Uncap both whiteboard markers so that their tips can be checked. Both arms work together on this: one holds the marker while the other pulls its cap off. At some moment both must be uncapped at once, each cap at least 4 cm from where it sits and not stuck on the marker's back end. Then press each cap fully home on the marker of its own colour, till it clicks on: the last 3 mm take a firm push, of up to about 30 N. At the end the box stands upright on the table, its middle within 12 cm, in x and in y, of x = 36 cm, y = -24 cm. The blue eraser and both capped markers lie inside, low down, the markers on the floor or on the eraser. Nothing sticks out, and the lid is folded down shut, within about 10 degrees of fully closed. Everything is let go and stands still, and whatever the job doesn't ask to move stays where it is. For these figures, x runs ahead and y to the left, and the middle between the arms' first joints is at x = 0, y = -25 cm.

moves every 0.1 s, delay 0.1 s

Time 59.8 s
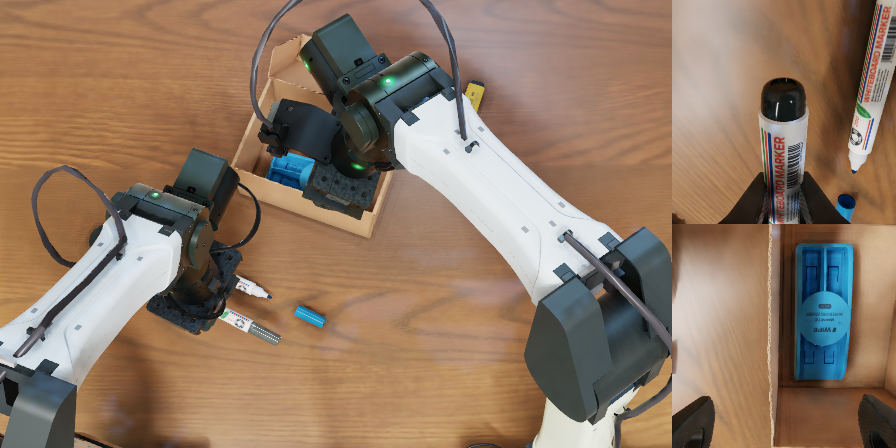C571 R503695325473596509530499595067 L468714293509599489543506590014

R503497467504506507500 L507492500502499497490
R502502465506506508500 L507492500502499497490
R503504454505506509500 L507492500502499497490
R504500468504505506500 L507492500502499496490
R503503471503506507500 L507492500502499496490
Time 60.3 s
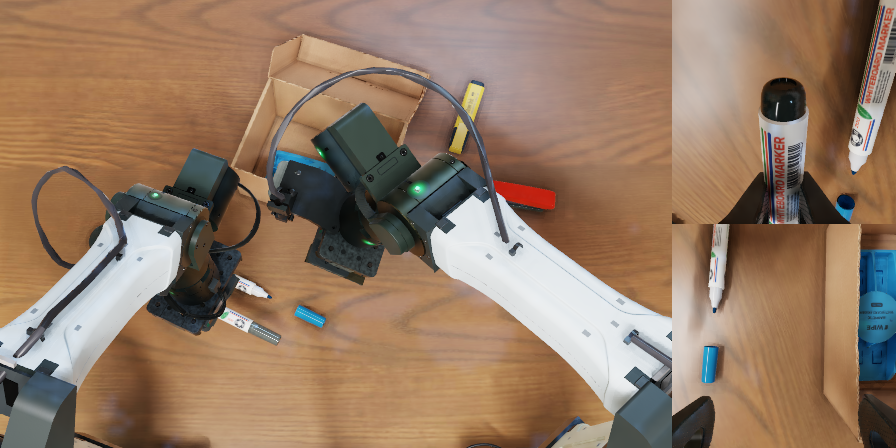C571 R502695311463591517531495595067 L468714293509599489543506590014

R500509469504507509500 L507492500502499497490
R500513458503506510500 L507492500503499497490
R503508471502507507500 L507492500503499497490
R503508474502507508500 L507492500503500497490
R500511472502508510500 L506492500502500497490
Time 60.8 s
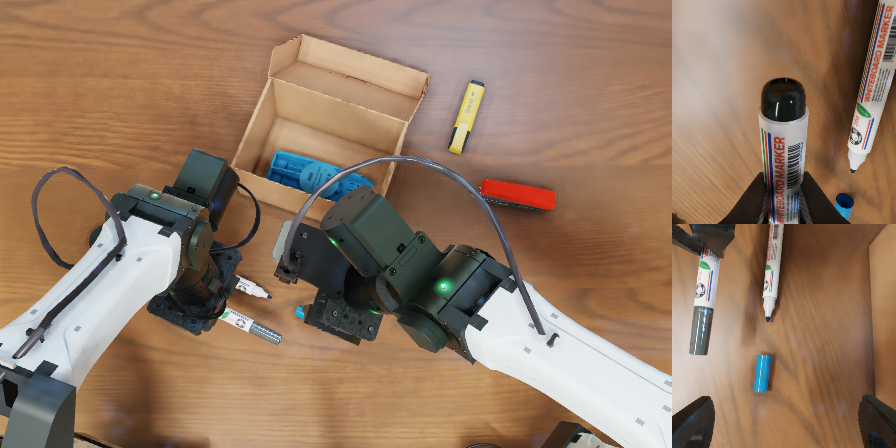C571 R499696296450584523533494594067 L468714293509599489542506590014

R501514464502507510500 L506493500502500497490
R503511474501507507500 L507492500502500497490
R502513483501508508490 L506492500502500497490
R500514489501508509490 L507492500502500497490
R501516488500507508494 L507492500502500497490
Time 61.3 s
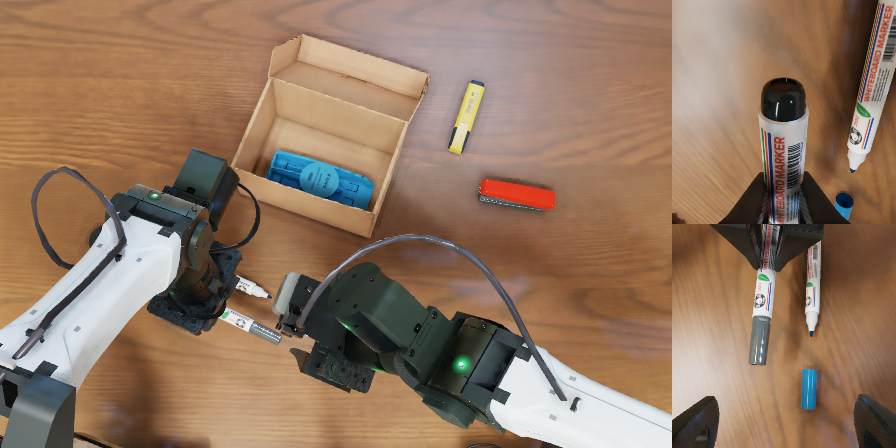C571 R495699285438574526534496594061 L468714293509599489542506590014

R503515490500507507500 L506492500502500497490
R503511494500507505500 L506492500502500497490
R504510498500506504482 L507492500502500497490
R502510502500506505482 L507493500502500497490
R502511503500505505491 L506492500502500497490
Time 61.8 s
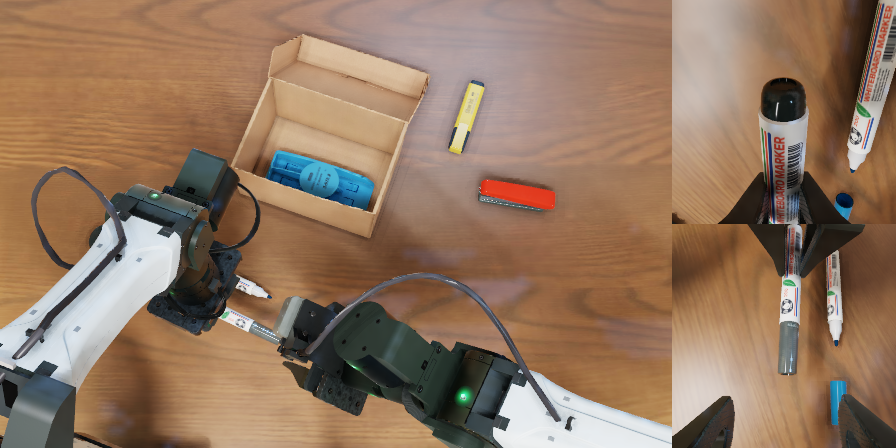C571 R492702281431567528537499593045 L468714293509599489542506590014

R503515502499505503500 L506492500502500497490
R503518501498504502500 L507492500502500497490
R504517501498504501500 L507492500502500497490
R506514500498503500500 L507492500502500497490
R507511500498503499500 L506492500502500497490
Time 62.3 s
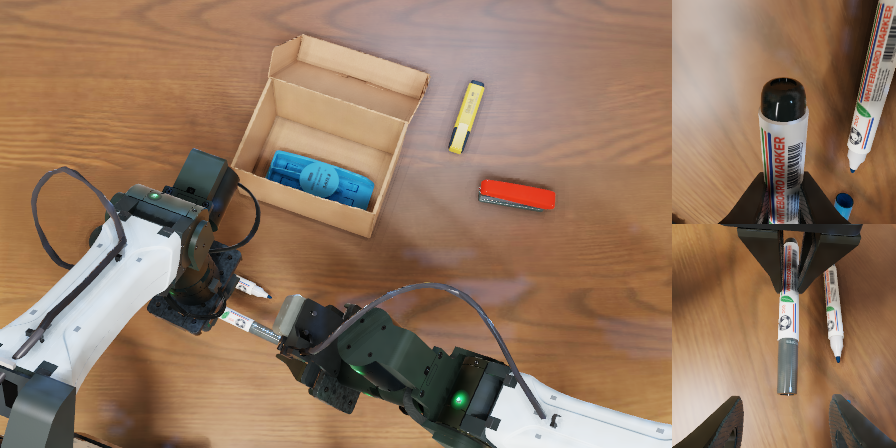C571 R490704282427561530538500592041 L468714293509599489542506590014

R507509500498503499500 L506493500502500497490
R507509500498503499500 L506493500502500497490
R507509500498503499500 L505494500
R507509500498503499500 L505494500
R507509500498503499500 L505494500
R507509500498503499500 L505494500
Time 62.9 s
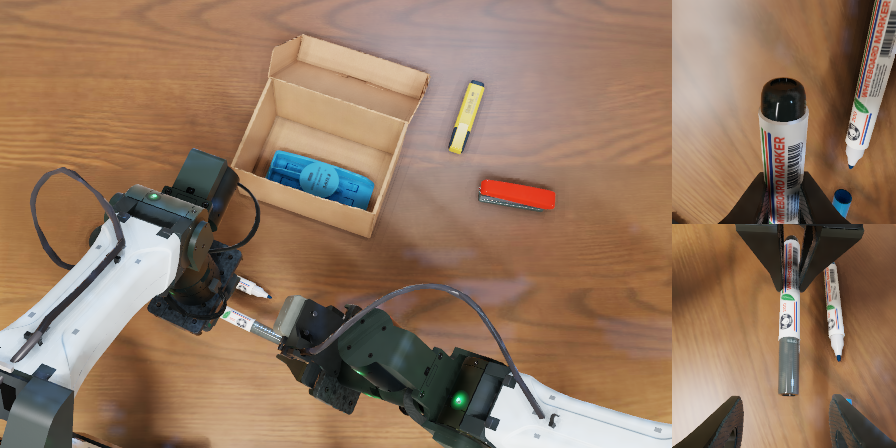C571 R490704282427561530539501592041 L468713293510599490542505590014

R505507501499503499500 L505494500
R503503502 L505494500
R502501502 L504495500
R502501502 L502497500
R501501502
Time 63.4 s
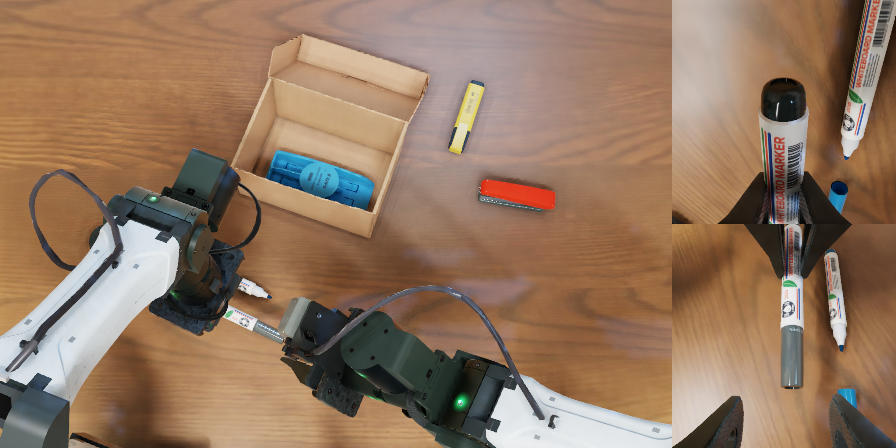C571 R491706281428562530540502592041 L469712293512599491543503590014

R502501502
R502502502
R502501502
R501501502
R501501502
R501501502
R501501502
R501501502
R501501502
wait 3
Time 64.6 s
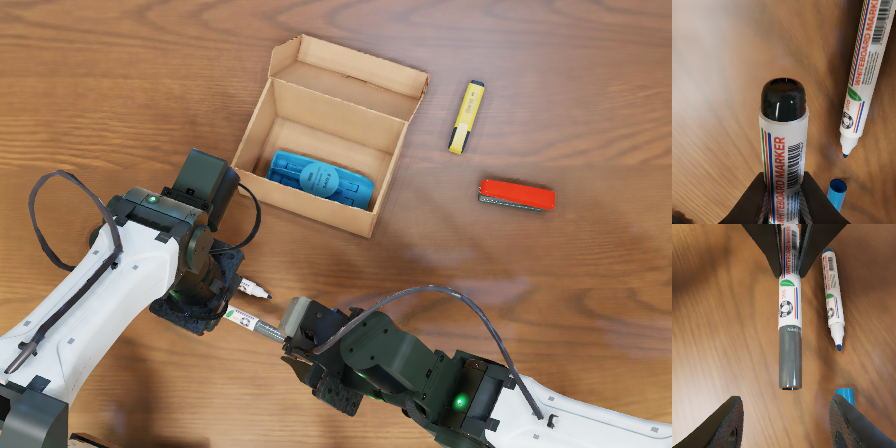C571 R492706282428562530540502591041 L470712293512599491543503590014

hold
R497504502
R493508504
R490511505
R490510505
R490506505
R490502505
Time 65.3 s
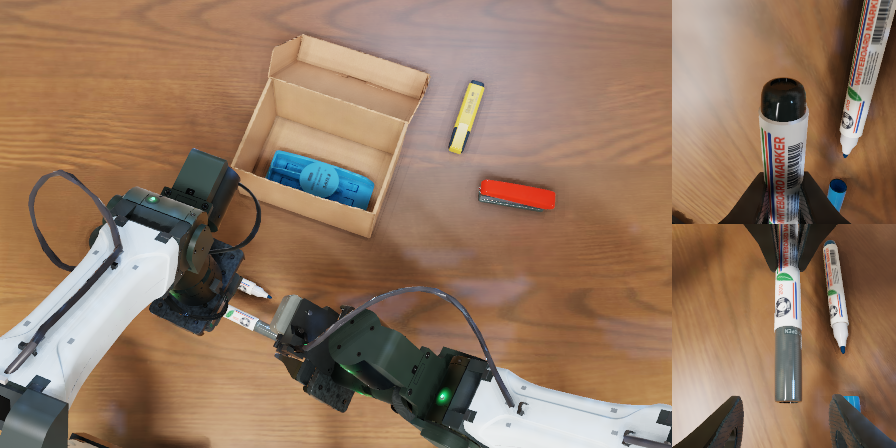C571 R489711283429563531541502591041 L470712293512599491543503590014

R490498505
R489496505
R488495506
R486495507
R486493507501500503500
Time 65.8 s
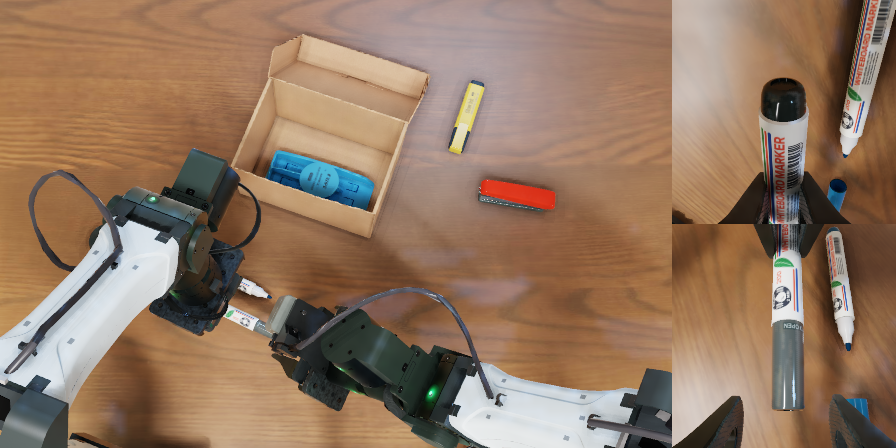C571 R488715283430565530541502591041 L470712293512599491543503590014

R487490506502500503500
R488488506502500503500
R489487505502500504500
R489488505502500504500
R490488504501500503500
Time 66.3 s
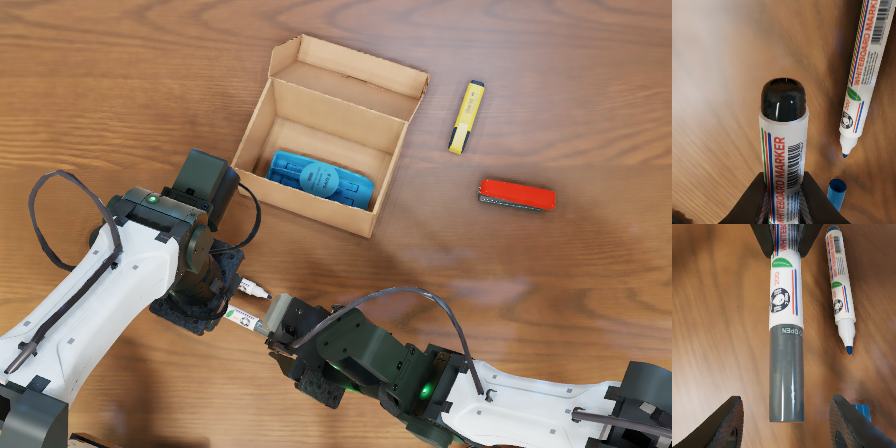C571 R487715284430564531541502591041 L470712293512599492543502590014

R491490504
R491490504
R490489504501499503500
R490490504
R490490504
R491489504
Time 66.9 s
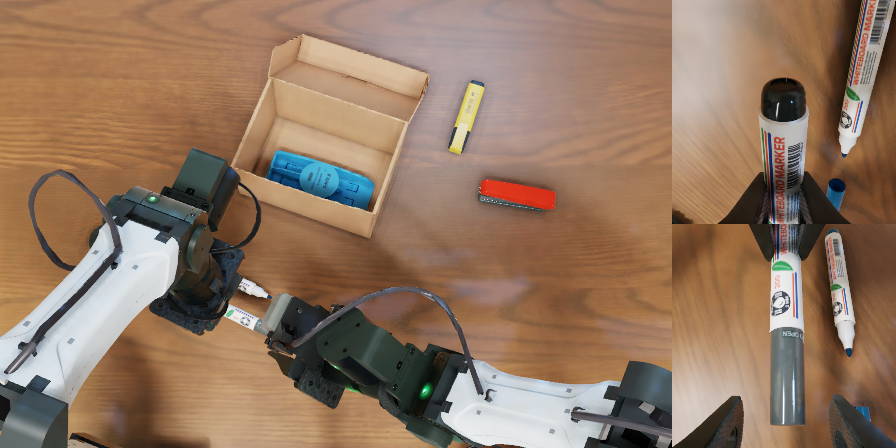C571 R487715284430564531542502591041 L470712293512599492543502590014

R490489504501499503500
R490489504502499503500
R490488504502499503500
R490488504501499503500
R490489504501499503500
R490488504502499503500
R490489504501499503500
R490489504501499503500
R490489504501499503500
R490489504501499503500
R490489504501499503500
R493491503
R496495501
R499498500
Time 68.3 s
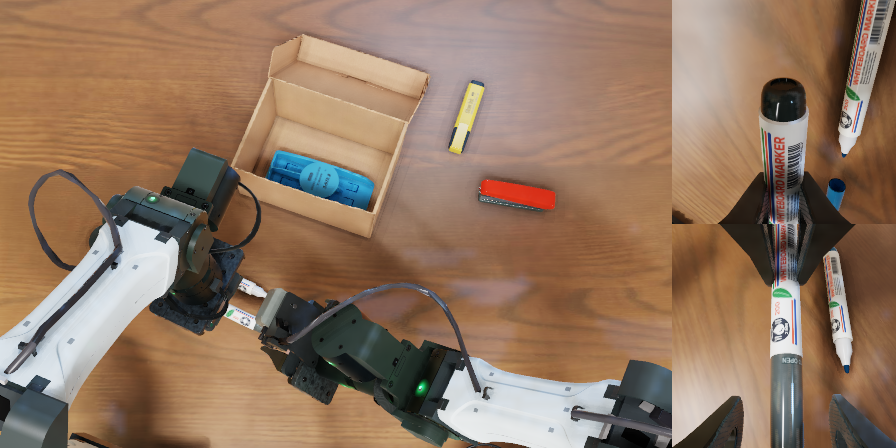C571 R485713285428562531541502591041 L470712293512599492543502590014

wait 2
R499499499
R499498499
R499498499500500500460
R499498500500500500460
R498497501501500500484
R498498500501500501487
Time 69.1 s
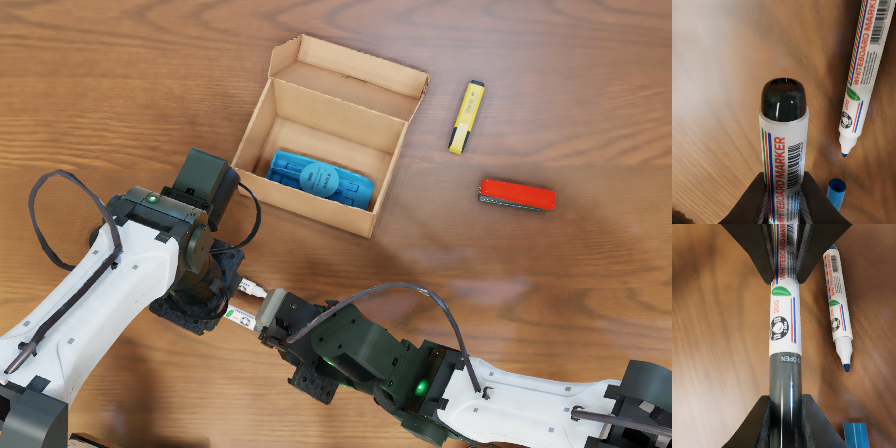C571 R485713285429563531542502591014 L470712293512599492543502590015

R498497500501500501487
R498498500500499501487
R498498500
R498498500
R498498500
R498498500
R498498500
R498498499
R498498499
R498498500
R498498500
R498498500
R498498500
R498498500
R498498499
R498498499
R498498500
R499498500
R499498500
R498498500
R498498500
R498498500
R498498500
R498498500
R498498500
R498498500
R498498500
R501500499500500499490 L497500501501500502490
R503503498 L493500503501499504490
R507506497498500497490 L488500505502499507490
R510510495497500496490 L483500508503499509490
R513515493497500494490 L477500510504499512490
R517519490496500493490 L471501512506499515490
R521524488495500491490 L465501514507498518490
R525528487494500490490 L459501516508498522490
R526530486494500489490 L455500517508497523490
R528532484494500488490 L452500518509497525490
R528532484494500488490 L452500518509497525490
R528532485494500488490 L453500518509497525490
R526529487495500490490 L454501518508498522490
R524526488495500492490 L455503517507498520490
R521523490496500493490 L456504517506499516490
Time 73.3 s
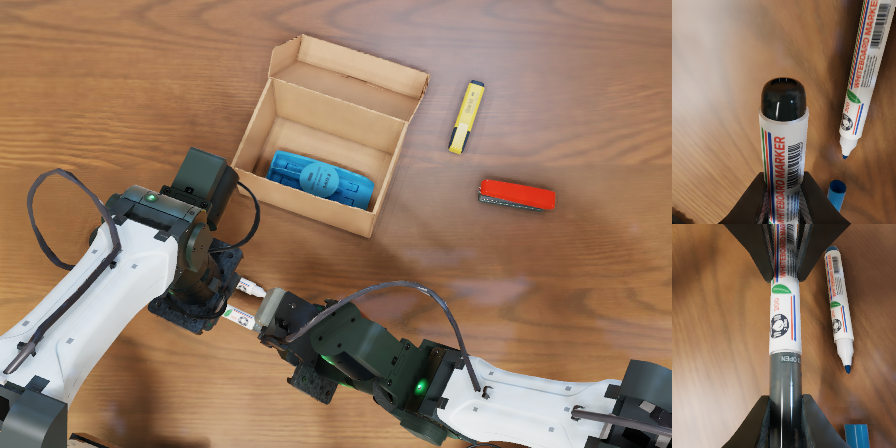C571 R486714285429564530541502591014 L467712294509599493542503591014

R515515492498500496490 L473504511502501509490
R509507496500500499490 L489505505499503501490
R509507497 L495505502499503499490
R509507497500500499490 L498507501497503496490
R508506497501500500490 L501508500496504494490
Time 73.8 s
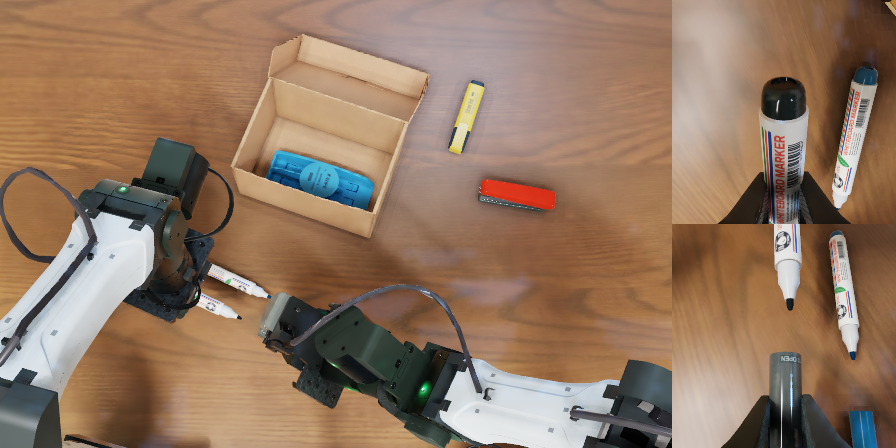C571 R486715284429564529540503591014 L458712297501600497539503592015

R508505498501501500490 L503509499495504492490
R511510497 L504508499495504492490
R512512496499501497490 L504508499495504491490
R512512496499501496490 L503507499496504494490
R513513495499501496490 L503506500498503496490
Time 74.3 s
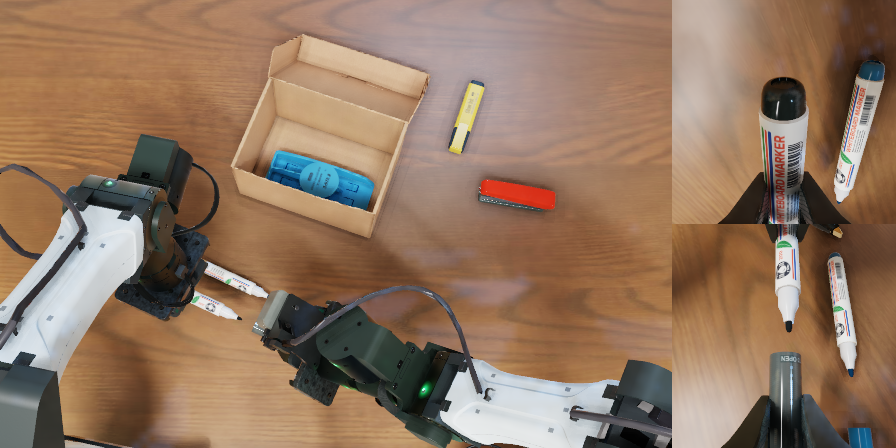C571 R485712285426560531540503592014 L459713297509599493541503591014

R513513496499501496490 L502505500498503497490
R513513496499501496490 L501505500498502498490
R513513495499501496490 L500505500
R513513496499501496490 L500505500
R513513496499501496490 L500505500
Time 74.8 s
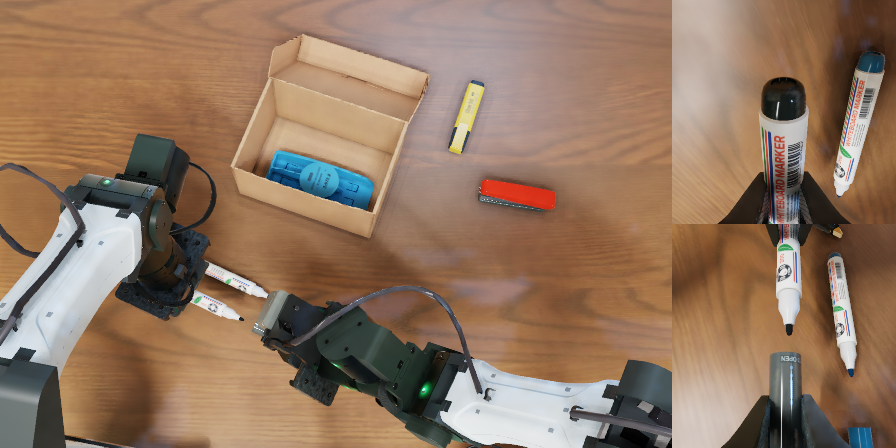C571 R485713285426560531540503592014 L460713297512599492542502591014

R513513496499501496490 L499505500
R513513496499501496490 L499505500
R513513496499501496490 L499505500
R510510497499501497490 L499505500
R505505499 L499505500
R503502500 L500504500
R502501501
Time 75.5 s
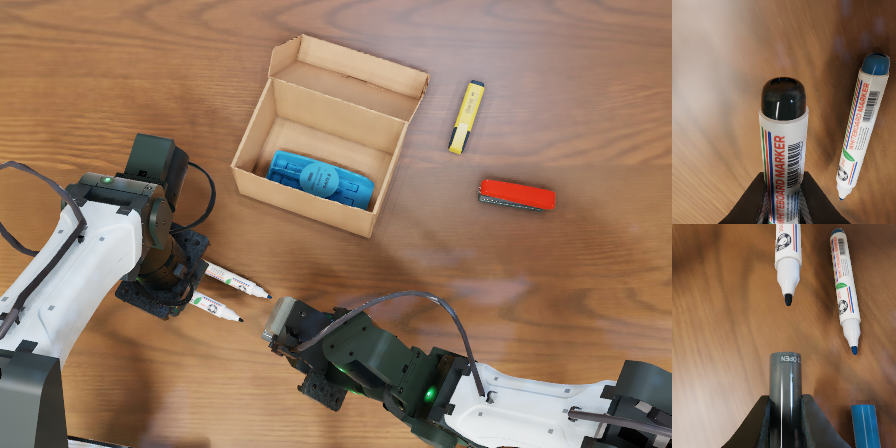C571 R488716283428563530540503591014 L459714297512599491543503590014

R502501500
R502501501
R502501501
R502501500
R502501501
R502501501
R502501500
R502501500
R502501500
R502501500
R502501500
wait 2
